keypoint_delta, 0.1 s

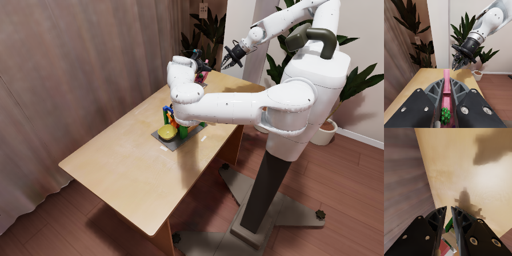R 175 635 1173, -65 76 3, 63 56 -54, 10. L 66 558 1058, 47 34 81, 86 1 -51, 12. Camera 856, 0 69 72, 100 0 0

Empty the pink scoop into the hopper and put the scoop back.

R500500500503502498497497502 L495508489493479512514480500
